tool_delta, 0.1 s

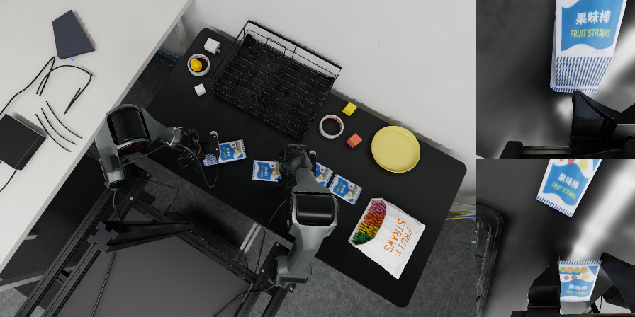R 163 1025 171, 0 100 -4, -8 -4 -100, 72. L -148 1063 236, 8 100 2, 16 0 -99, 0. Camera 1081, 0 98 21, 100 0 0

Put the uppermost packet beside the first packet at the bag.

R536516502503499507494 L502500502500500500500
